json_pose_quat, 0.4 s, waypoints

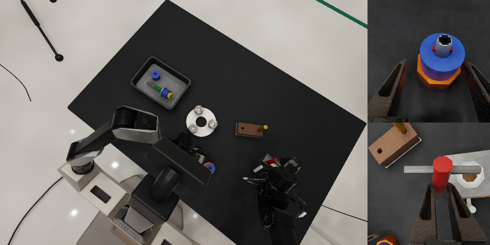R 391 -270 153, 66 1 -75, -12 -99 -12, 15. L 262 -107 36, 20 -89 -40, -97 -23 2, 63. Camera 208 -21 855, 18 13 -98, 59 -80 0
{"right": {"position": [0.391, -0.270, 0.153], "rotation": [0.035, -0.933, 0.078, -0.349], "gripper": 0.015}, "left": {"position": [0.262, -0.107, 0.036], "rotation": [0.345, 0.659, -0.517, 0.424], "gripper": 0.063}}

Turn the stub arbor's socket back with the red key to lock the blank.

{"right": {"gripper": 0.000}, "left": {"position": [0.259, -0.122, 0.052], "rotation": [0.212, 0.740, -0.584, 0.258], "gripper": 0.064}}
